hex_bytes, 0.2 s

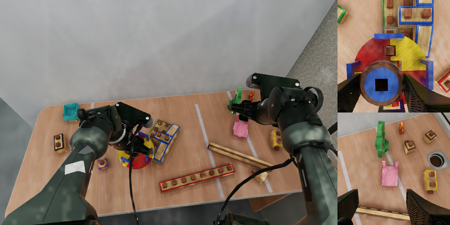R 252 458 331, 13 85 51, 97 0 -24, 59. L -118 545 277, 11 97 23, 89 1 -46, 51. Camera 657, 0 80 60, 100 0 0

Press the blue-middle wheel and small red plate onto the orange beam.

8008008008008008006658007FE7FD800800800E75
